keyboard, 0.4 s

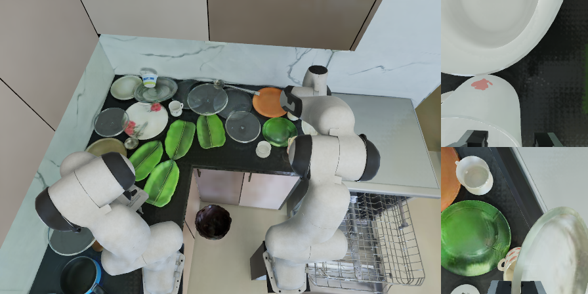R 380 1026 713, 6 99 -8, 83 -10 -55, 7. L -382 1186 291, 36 88 -31, 58 5 81, 33. Camera 1250, -1 88 48, 100 1 0

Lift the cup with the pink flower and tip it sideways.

R> d97 f3 s66 k3 e32 l2 x7 L> d4 f4 s4 k1 e1 l1 x33
